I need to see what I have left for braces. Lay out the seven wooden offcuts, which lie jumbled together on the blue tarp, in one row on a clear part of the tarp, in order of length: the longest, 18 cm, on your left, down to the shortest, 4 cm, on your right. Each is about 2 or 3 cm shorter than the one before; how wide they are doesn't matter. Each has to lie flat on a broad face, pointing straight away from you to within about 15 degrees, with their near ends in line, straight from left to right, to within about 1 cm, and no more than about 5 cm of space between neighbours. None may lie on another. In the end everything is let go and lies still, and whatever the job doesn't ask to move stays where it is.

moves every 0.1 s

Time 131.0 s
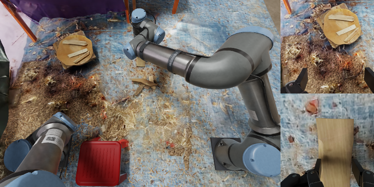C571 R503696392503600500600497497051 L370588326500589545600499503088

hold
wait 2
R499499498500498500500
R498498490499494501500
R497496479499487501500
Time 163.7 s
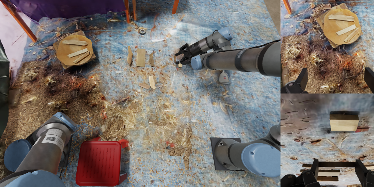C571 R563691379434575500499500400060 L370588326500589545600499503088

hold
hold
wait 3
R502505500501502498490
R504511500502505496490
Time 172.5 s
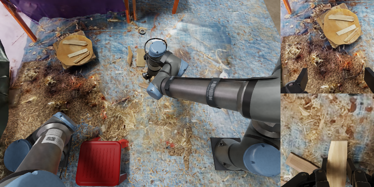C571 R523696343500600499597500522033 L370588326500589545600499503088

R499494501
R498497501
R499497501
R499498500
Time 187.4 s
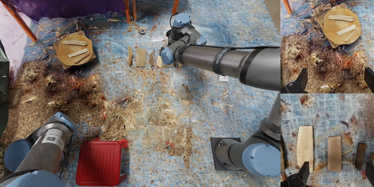C571 R553693381501600499600499499087 L370588326500589545600499503088

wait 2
R509487500
R533456499
R564420492
R584401483
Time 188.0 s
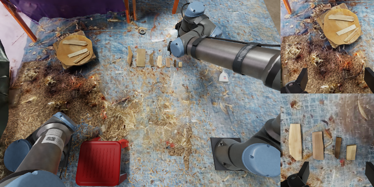C571 R568674380501600499600499499087 L370588326500589545600499503088

R582408475501500501500
R560437478
R529472487
R507495496
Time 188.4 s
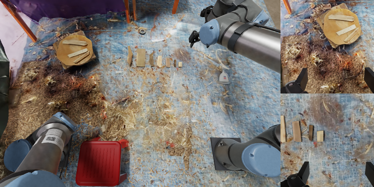C571 R587653374500600501600500499087 L370588326500589545600499503088

R500502499
hold
hold
hold
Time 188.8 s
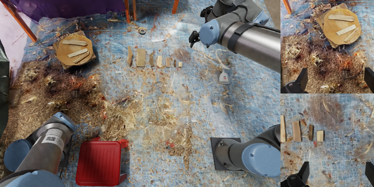C571 R587653374500600500600500499087 L370588326500589545600499503088

hold
hold
hold
hold
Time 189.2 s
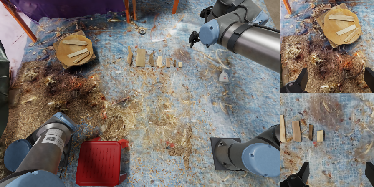C571 R587653374500600500600500499087 L370588326500589545600499503088

hold
hold
hold
hold
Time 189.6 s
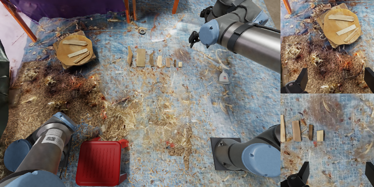C571 R587653374500600500600500499087 L370588326500589545600499503088

done
